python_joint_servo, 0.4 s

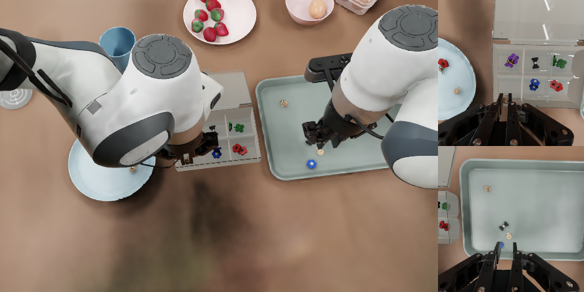R joints 27 15 16 -138 -10 152 49, 353 -174 72, 0 0 -100, 2 -100 0, 27. L joints -32 25 -16 -126 15 148 -60, 365 114 49, -1 1 -100, 2 -100 -1, 13. Camera 110 74 750, 36 -4 -93, -13 -99 -1
right.servo_j([0.473, 0.261, 0.285, -2.401, -0.173, 2.661, 0.863])
right.gripper.move(0.027)
left.servo_j([-0.554, 0.443, -0.288, -2.195, 0.260, 2.587, -1.055])
left.gripper.move(0.013)

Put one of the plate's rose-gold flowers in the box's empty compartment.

right.servo_j([0.471, 0.253, 0.288, -2.408, -0.167, 2.663, 0.856])
right.gripper.move(0.028)
left.servo_j([-0.562, 0.489, -0.274, -2.155, 0.276, 2.599, -1.066])
left.gripper.move(0.000)
